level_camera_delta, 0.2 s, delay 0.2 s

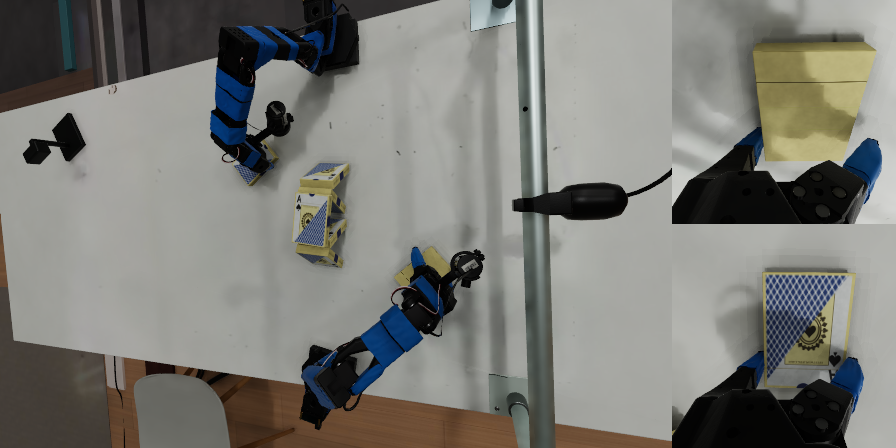R -404 633 84, -10 99 -12, -66 3 75, 63. L -42 634 -136, 15 98 14, -67 0 74, 73. Camera 645, -36 93 -7, 93 36 0

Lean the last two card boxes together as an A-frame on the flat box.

R502502501500500500459 L501503497500500500450
